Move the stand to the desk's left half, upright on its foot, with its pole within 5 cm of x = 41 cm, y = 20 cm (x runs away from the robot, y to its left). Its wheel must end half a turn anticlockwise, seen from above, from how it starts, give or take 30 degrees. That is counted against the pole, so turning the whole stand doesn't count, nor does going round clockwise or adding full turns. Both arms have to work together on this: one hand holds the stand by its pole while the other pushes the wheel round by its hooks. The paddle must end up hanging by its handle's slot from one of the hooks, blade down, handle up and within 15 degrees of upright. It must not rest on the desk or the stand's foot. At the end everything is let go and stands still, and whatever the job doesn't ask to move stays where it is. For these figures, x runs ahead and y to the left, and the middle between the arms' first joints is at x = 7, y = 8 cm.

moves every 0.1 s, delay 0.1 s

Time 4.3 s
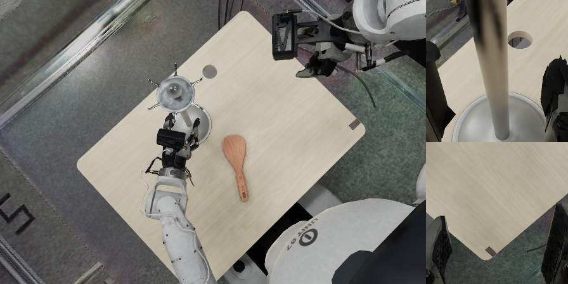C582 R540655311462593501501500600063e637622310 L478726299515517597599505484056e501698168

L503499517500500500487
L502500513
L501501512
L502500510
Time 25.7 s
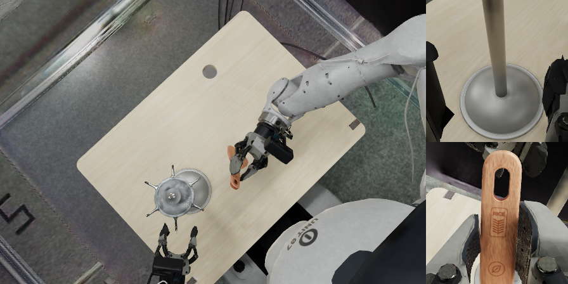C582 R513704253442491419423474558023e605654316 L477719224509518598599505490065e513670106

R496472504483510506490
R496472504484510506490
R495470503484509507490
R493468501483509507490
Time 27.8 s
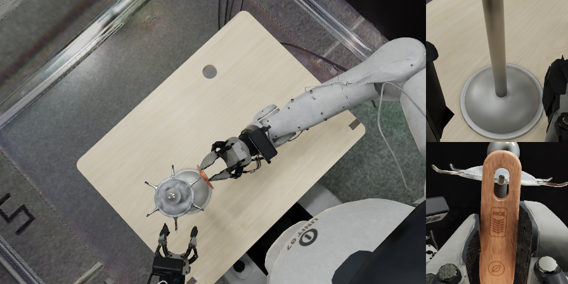C582 R493679254430450448444493582023e599667311 L477719224509518598599505490065e513670106

R494500496
R495500497e499505497
R495501497e499505497
R494500496
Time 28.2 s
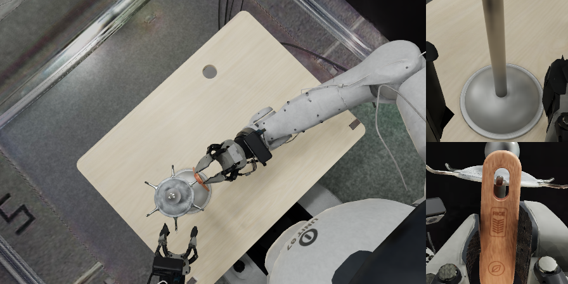C582 R491680252430450448444494582023e598668310 L477719224509518598599505490065e513670106

R496500497
R498501498
R498503499
R498505499
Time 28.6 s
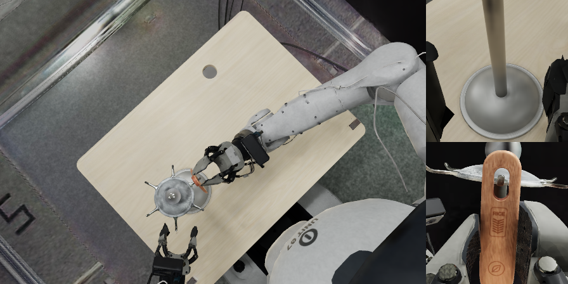C582 R490680251430450448444494582023e596669309 L477719224509518598599505490065e513670106

R498505499
R499503498
hold
hold
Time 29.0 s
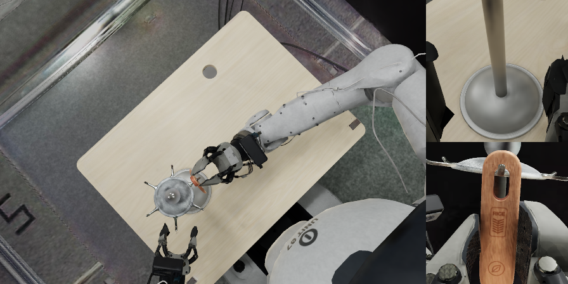C582 R489681251430450449444494582023e596670308 L477719224509518598599505490065e513670106

hold
R500500499500500500521
R500500500500500500521
R500500500500500500518
hold
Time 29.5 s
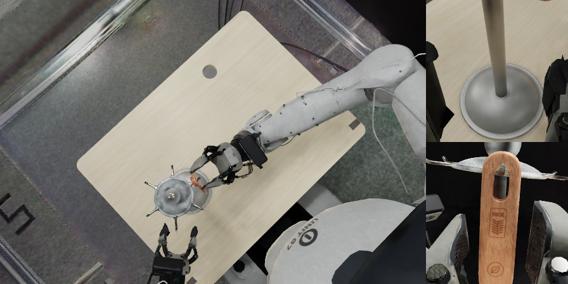C582 R489681251430450449444494582042e596670308 L477719224509518598599505490065e513670106

hold
hold
hold
R507500505500500500512
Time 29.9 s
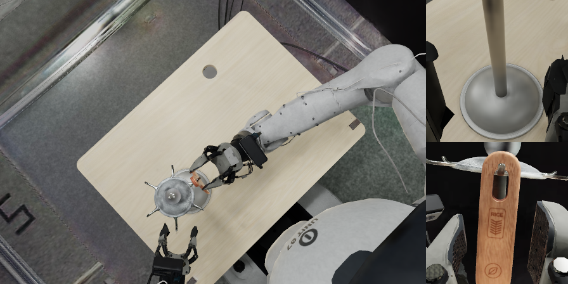C582 R489681251430450449444494582043e597670309 L477719224509518598599505490065e513670106

R514500510500500500512
R523500517501500499508
R528498520
R523498517
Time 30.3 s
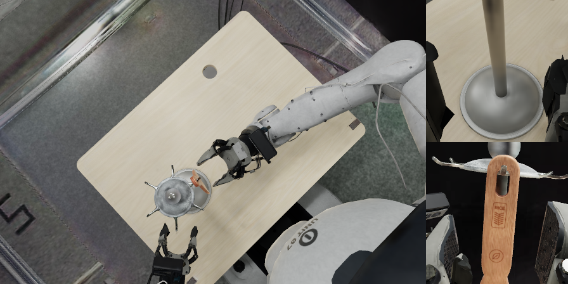C582 R497681257430451448443493582054e603667310 L477719224509518598599505490065e513670106

R523490517e528491503
R528481519e535486503
R529474523
R527471520
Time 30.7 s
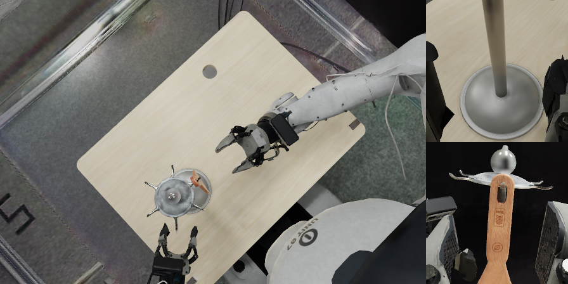C582 R508675264430451448443494582054e614662312 L477719224509518598599505490065e513670106

R516481512
R505493505
hold
hold
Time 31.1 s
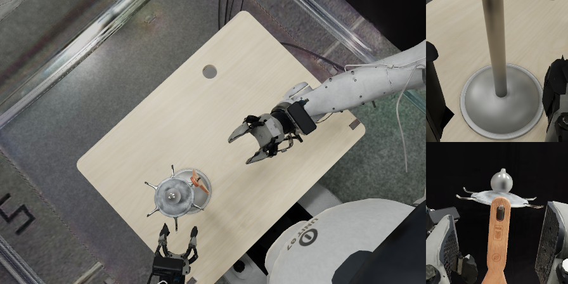C582 R512670266430451448444493582054e621657313 L477719224509518598599505490065e513670106

hold
hold
hold
hold
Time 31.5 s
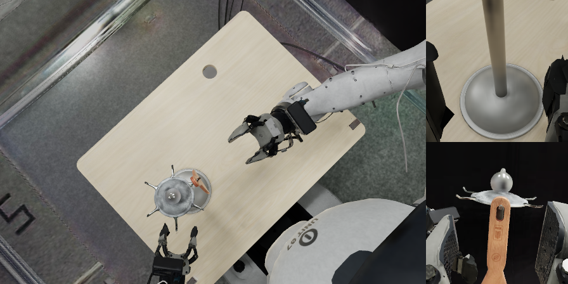C582 R512670266430451448444493582054e621657313 L477719224509518598599505490065e513670106

hold
hold
hold
hold
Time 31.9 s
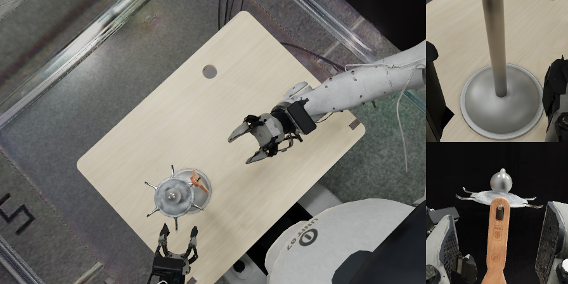C582 R512670267430451448444493582054e621657313 L477719224509518598599505490065e513670106

hold
hold
hold
hold
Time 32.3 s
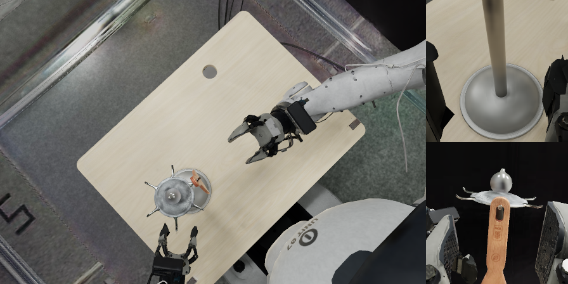C582 R512670267430451448444493582054e621657313 L477719224509518598599505490065e513670106

done
